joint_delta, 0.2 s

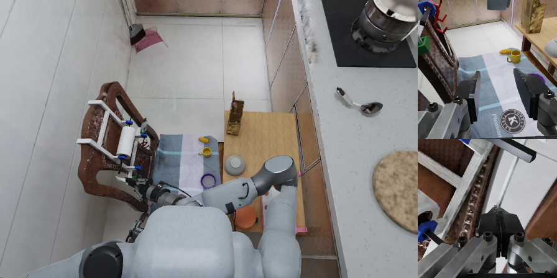R joints 2 76 -79 120 -138 27 -42, 290 297 408, 40 89 -24, -82 22 -53, 4. L joints 138 -20 -2 -136 -2 -30 -59, 181 195 329, 91 -19 -37, -20 -98 0, 34. Camera 28 -34 1420, 41 2 -91, 5 -100 1

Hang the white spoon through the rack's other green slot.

R483507511493520510486496 L500500500500500500500501
